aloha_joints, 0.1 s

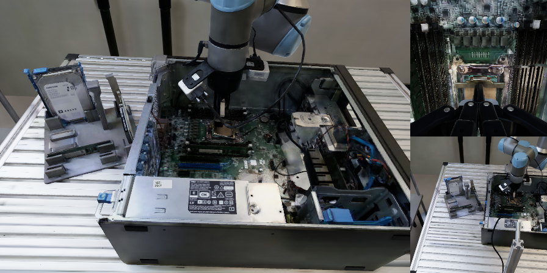R joints 56 -102 147 -135 -90 58, 312 -50 54, 0 0 -100, -100 4 0, 0. Camera 763 -112 477, -69 5 -72, 2 100 5
[0.976, -1.786, 2.573, -2.361, -1.574, 1.014, 0.00]

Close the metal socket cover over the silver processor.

[0.970, -1.773, 2.581, -2.381, -1.573, 1.009, 0.00]
